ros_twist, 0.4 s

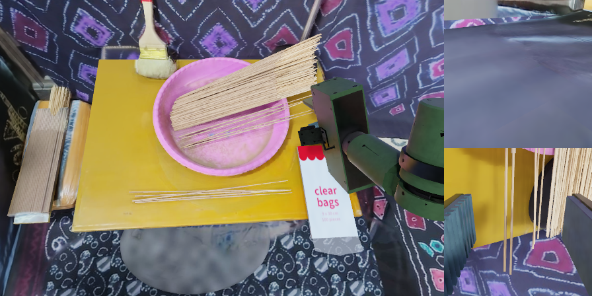R 525 -287 338, 72 2 -69, 65 31 69, 44. L 453 382 598, 78 4 -62, -62 -2 -78, 86. Camera 267 -98 782, 41 -3 -91, -5 -100 2

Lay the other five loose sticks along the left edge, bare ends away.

right_twist: {linear: {x: 0.022, y: 0.001, z: -0.020}, angular: {x: 0.00, y: 0.00, z: 0.00}}
right_gripper: {position: 0.044}
left_twist: {linear: {x: 0.000, y: 0.000, z: 0.000}, angular: {x: 0.00, y: 0.00, z: 0.00}}
left_gripper: {position: 0.086}
